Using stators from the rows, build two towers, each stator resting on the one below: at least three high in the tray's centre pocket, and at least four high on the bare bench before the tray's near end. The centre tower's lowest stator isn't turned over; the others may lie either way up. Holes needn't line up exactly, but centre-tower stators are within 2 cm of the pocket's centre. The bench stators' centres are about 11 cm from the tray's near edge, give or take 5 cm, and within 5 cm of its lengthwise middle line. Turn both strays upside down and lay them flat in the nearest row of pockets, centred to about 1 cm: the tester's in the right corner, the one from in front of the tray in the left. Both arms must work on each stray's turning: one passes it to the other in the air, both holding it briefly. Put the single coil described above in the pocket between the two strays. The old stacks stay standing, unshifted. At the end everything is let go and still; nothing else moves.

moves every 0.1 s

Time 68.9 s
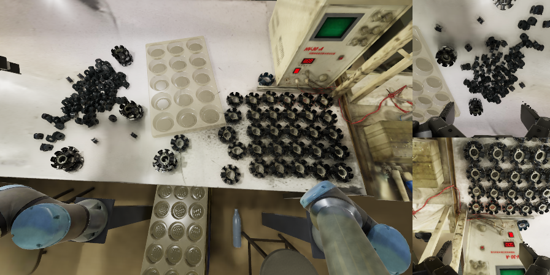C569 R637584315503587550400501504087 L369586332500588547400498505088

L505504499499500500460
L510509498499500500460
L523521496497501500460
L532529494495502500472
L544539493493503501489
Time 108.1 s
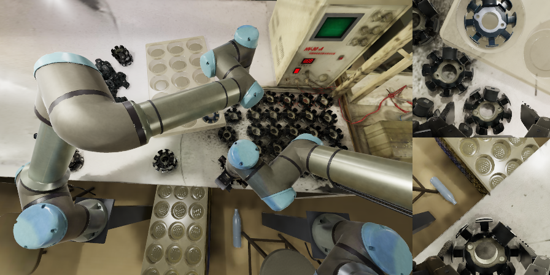C569 R524685277500600499429501571086 L533675369500600500445500583088

L518520512500517501500
L508519505500508500500
L500512500
L500505500
hold
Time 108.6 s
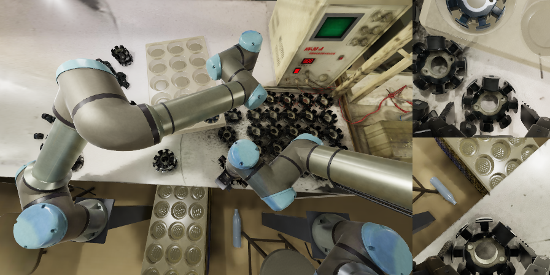C569 R523685277500600499429501571086 L536680372500600501454499589088

hold
L499504501499501500500
L498507502499502500500
L498509502
L499507503500502500500
L499507501
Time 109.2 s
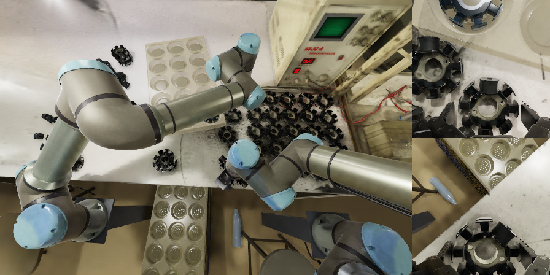C569 R523685277500600499429501571086 L535683372499600500457500590088

L499504501
L500502501
L500502501
L500503501
L500503500
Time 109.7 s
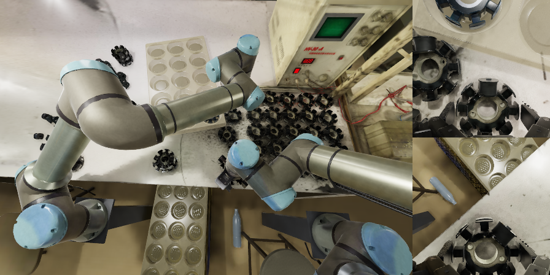C569 R523685277500600499429500571086 L535685372499600500457500590088

L500504500
L500503500
L501503500
L500503500
L500504500
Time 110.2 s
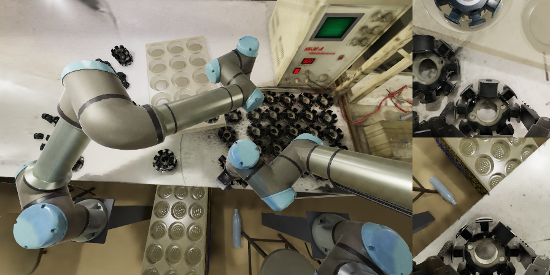C569 R523685277500600499429500571086 L535686372499600500457500590088

L500503500
L501503500
L501503500
L500504500
L500503500
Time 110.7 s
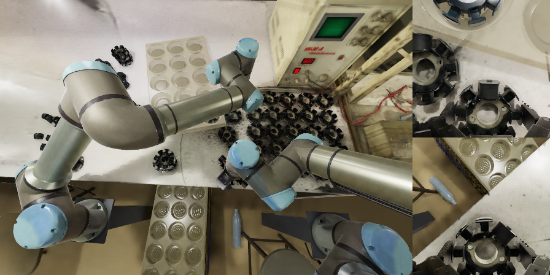C569 R523685277500600499429500571086 L535688372499600500457500590088

L500500500500500500460
L500497500500500500460
L500495500500500500460
L501494500500500500460
L501486501500500500460
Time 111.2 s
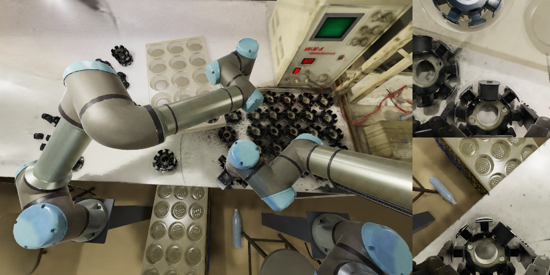C569 R523685277500600499429500571086 L535688372499600499457500590086

L502479501501500499460
R500493500 L498463502
R500486500 L495450504
R497469502 L477456511
R495458504 L461469519
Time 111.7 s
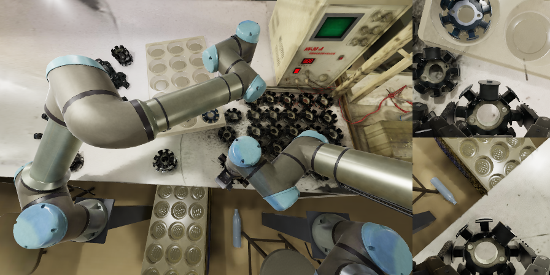C569 R523678278500600499430500571086 L530673375499600500457500590086

R480463516 L441487526
R467479526 L435493529
R452498538 L430498531
R447507542 L431498530
R444512544 L430499530
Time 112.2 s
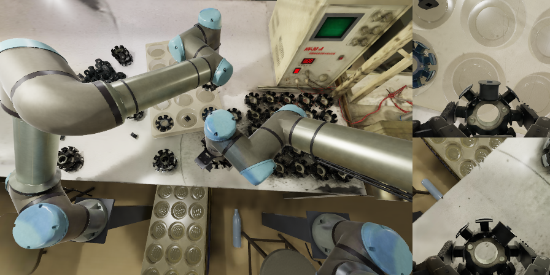C569 R505671294500600500430500571086 L499672388499600500457500590086

R445512543 L430499530
R455516535 L431499531
R464520528500499500490 L432498530
R481522514 L444503525
R490521507 L455508520
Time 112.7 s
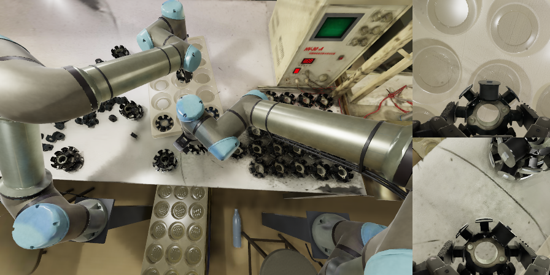C569 R488679308499600500429499571086 L470674402499600500457500590086

R499514500 L476514512
R500508498 L487518506
R501502498 L498512501
R501502498 L499504500
R500501498
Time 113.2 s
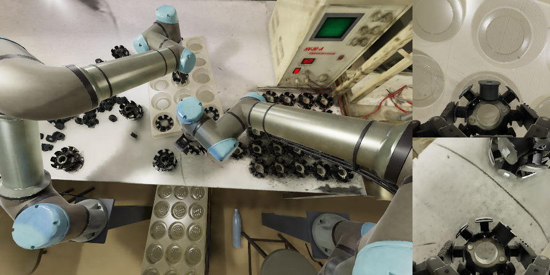C569 R488681308500600500429500571086 L465679404500600500457500590086

R500501498
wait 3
R501504500
R501506500
R502508500500501500490
R502508500
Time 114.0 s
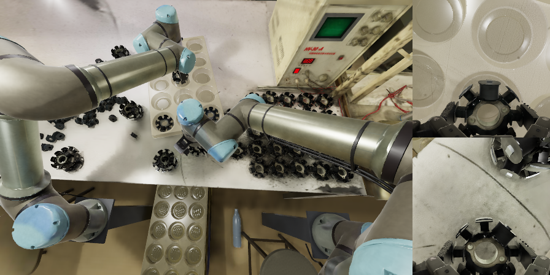C569 R488683307500600500429500571086 L465679404500600500457500590086

R502508500 L501504500
R501507500 L501508500
R501506501 L501510500
R501506501 L499511499
R501505501 L499510499
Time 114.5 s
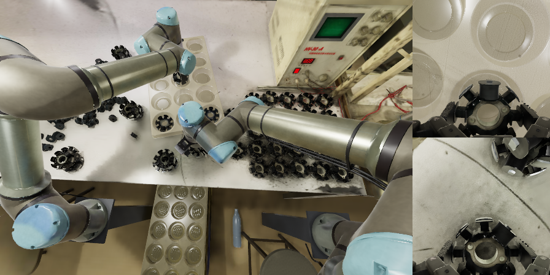C569 R489686307500600500430500571086 L466681404500600500457500590086

R500504500 L499510499
R500502500500500500514 L499508499
L499507499
R500500500 L499505499499500500514
R501499500 L499504499
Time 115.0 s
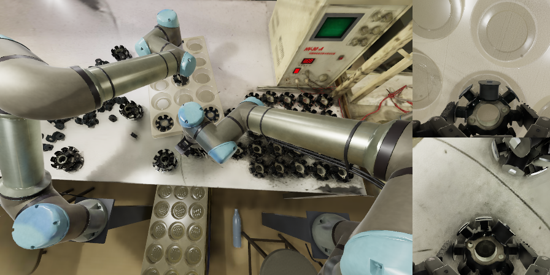C569 R488686307500600500430500571087 L466682404500600500457500590086

R501492500 L499503499
R501486500 L499502500
R503472500 L499495500
R505463500 L499487500
R520468495 L502472498
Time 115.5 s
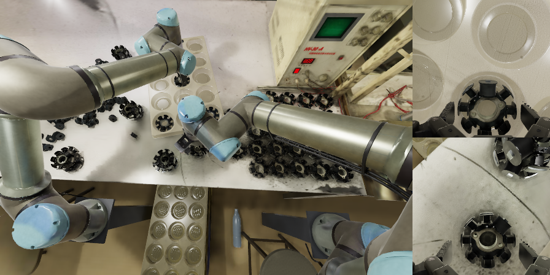C569 R490677307500600500429500571087 L465680404500600499457501590088

R534481490 L506460497
R553494483 L519468486
R561497480 L531483476
R568499478 L545497463500499500500
R569498478501499500500 L552499458500498500500
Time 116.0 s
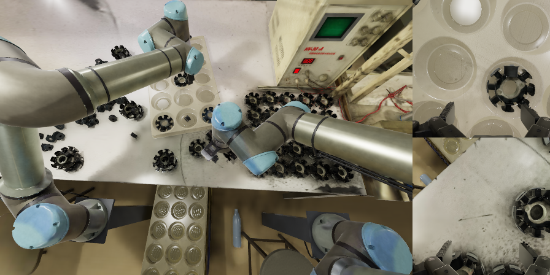C569 R516674297500600500429500571087 L477671394500600499456500590088

R570498478 L557501454500497500500
R570499478 L558501454
R568499479500499500500 L558501453501498500500
R566499479 L559501452
R554505483 L558501452500498500500
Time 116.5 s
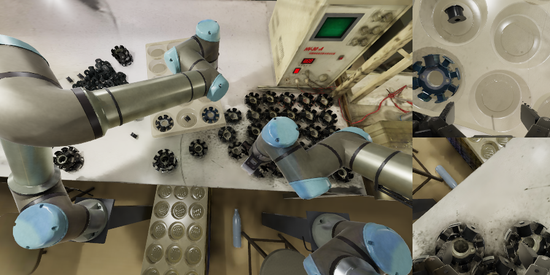C569 R547674287500600500428500569087 L504672372500600500454500589088

R543511485 L559501453
R523516493 L557502454500498500500
R511516497 L556503455500498500500
R502511500 L546509462
R501505500 L537514470500498500500
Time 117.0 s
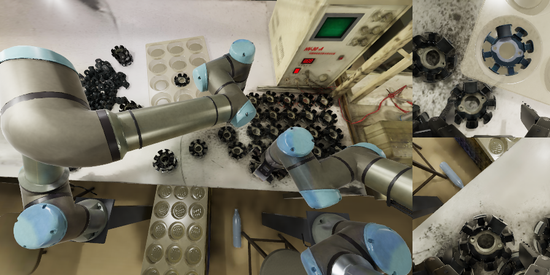C569 R555679284500600500428500569087 L528674352500600500451500587088

L520518483
L510518493
L501512499
L500506499
hold
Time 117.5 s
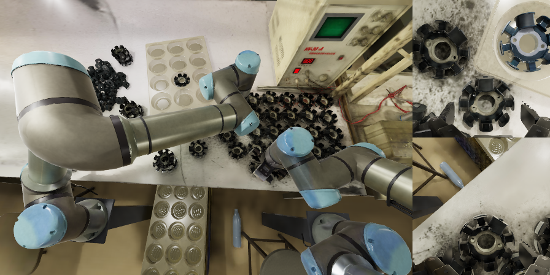C569 R555680284500600500428500570087 L531679349500600500450500587088

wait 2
R500504500 L500505499
R500508501 L500509499
R499511500499499500500 L500513499
R499511500 L499513499
R499508499 L499510499
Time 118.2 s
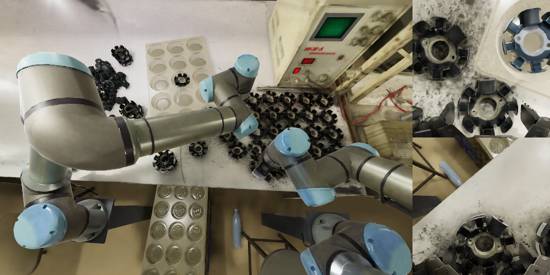C569 R555683284500600500428500569087 L531683349500600500450500587088

R500506499 L499506499
R500504499 L500504499
R500504498 L500505500
R500504498 L500505500
R501504498 L500505500
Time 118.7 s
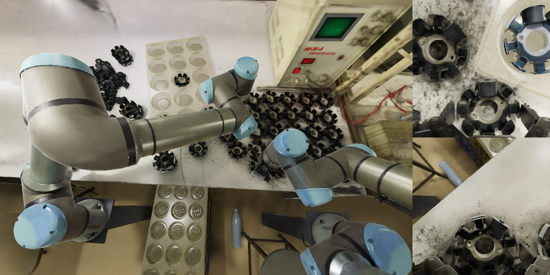C569 R555685284500600500428500569087 L531685348500600500450500587088

R500504499 L500504500
R500504499 L499505500
R500504499 L499504500
R500504498 L499505499
R500504498 L500504500
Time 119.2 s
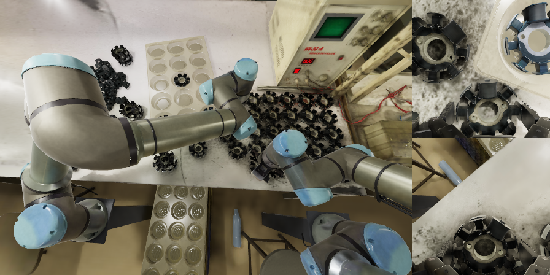C569 R555686284500600500428500569087 L531686348500600500450500587088

R500504498 L500505500
R500504498 L500504500
R500504498 L500504500
R500502499500500500460 L500501500499500500460
R500499499500500500460 L499499500499500500460
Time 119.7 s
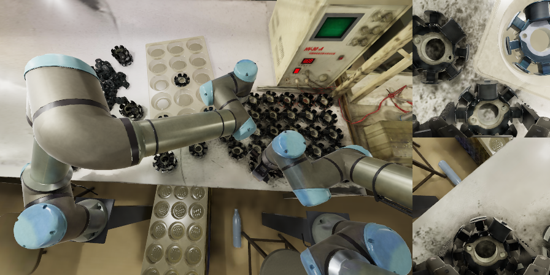C569 R555687284500600500428500569086 L531688348500600500450500587087

R500496499500500500460 L500496500499500500460
R500495499500500500460 L500495500500500500460
R500491500500500500460 L500488500500500500460
R500488499 L501482501500500499460
R499474500 L499466503
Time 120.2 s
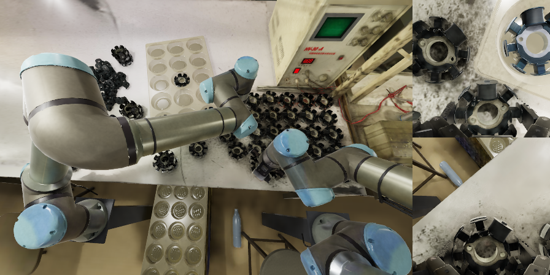C569 R555683284500600499428500569085 L531684348499600499450500587086

R498464500 L497454504
R485460505 L482456516
R474464508 L470467526
R457478514 L454483539
R450490516 L448492542
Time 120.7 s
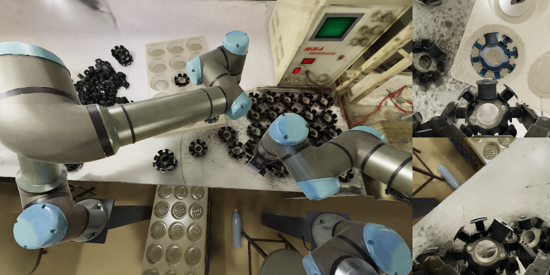C569 R544669288500600500428500569085 L519670359500600499450501587086

R442500518 L442498546
R439500519 L442498546
R437501520 L442497547
R437501519 L442497547
R438500519 L442497547
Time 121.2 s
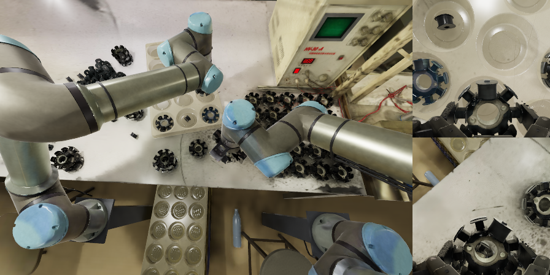C569 R516669298500600500428500569085 L493670381500600499450501587086

R438500519 L442497547
R441500518 L444498546
R444501517 L445500545
R457508512 L455506537
R466515510 L464512530
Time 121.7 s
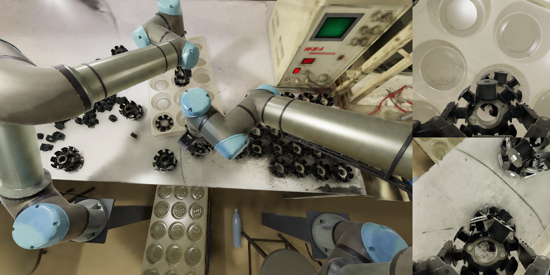C569 R492670307500600500428500569085 L469671401500600499450501587086

R483518504 L481516516
R491516502 L491517508
R499509499 L499511502
R499505498 L499506500
R500501498
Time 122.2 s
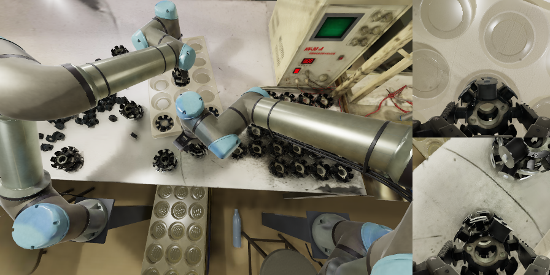C569 R489675308500600500428500569085 L466676404500600499450501587086

R500501498
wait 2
R500503499
R500505500
R500507500
R501507500
R501507500 L499502501501500500490
R500506500 L498506501502501501490
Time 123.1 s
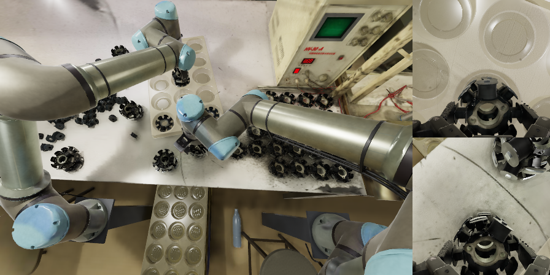C569 R489678308500600500428500569085 L465676404500600500450500587086

R500506500 L498507501
R500506500 L500506500
R501505500 L501505500
R500504500 L500507500
R500502500500500501514 L500507500
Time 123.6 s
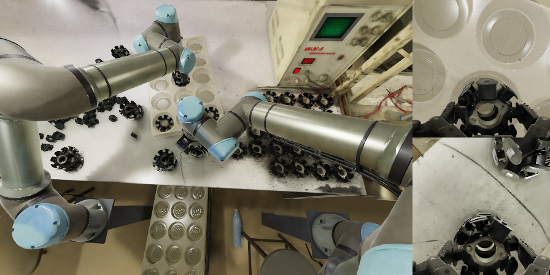C569 R489680308500600500428500569085 L465678404499600501451499587086

L500506500
R501499500 L500503499499500500514
R501497501 L500502499
R501490501
R501485500 L500500501
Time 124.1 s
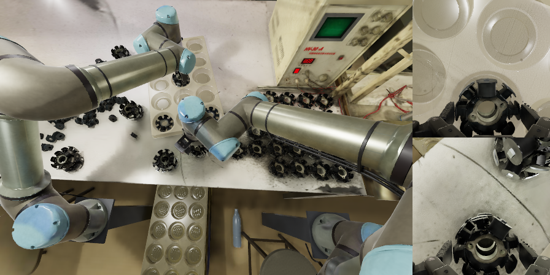C569 R489679307499600500428500569087 L465679404500600500451499587088

R504471501 L500494500
R508463501 L500487500
R525471502 L502473497500499500500
R540486501 L504461496
R560500501 L514469482501495500500
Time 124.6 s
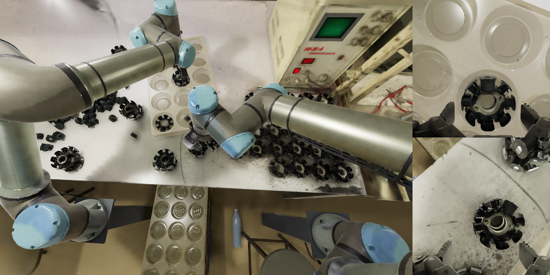C569 R500669307499600500428500569087 L466670403499600500450499586088

R568503501 L523483470501492500500
R575505501 L534497454500487500500
R576505501 L539501448500486499500
R576504501500501500500 L543504442500485499500
R576505501 L544503440500485499500
